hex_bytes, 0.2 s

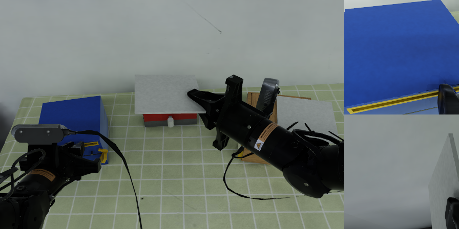R 30 370 375, -70 5 71, -10 98 -16, 4. L -216 478 346, 5 49 87, 100 0 -5, 15. Camera 581, -3 74 67, 100 4 0

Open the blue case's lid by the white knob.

7FE7F280080F7F37F8FFF87779F79C800800800E2F
